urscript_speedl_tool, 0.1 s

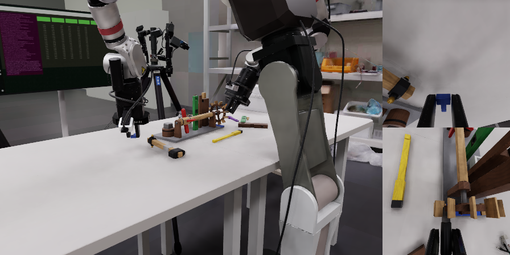R 168 239 1305, -51 81 -28, -74 -24 63, 15. L -202 266 1017, 1 97 23, -100 1 0, 19. Camera 316, 0 24 97, 100 0 0

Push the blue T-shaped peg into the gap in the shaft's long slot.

speedl(in_tool([0.000, 0.000, 0.000, 0.00, 0.00, 0.00]), a=5) # right
rq_move(228) # right
speedl(in_tool([0.007, -0.002, 0.014, 0.00, 0.00, 0.00]), a=5) # left
rq_move(229) # left
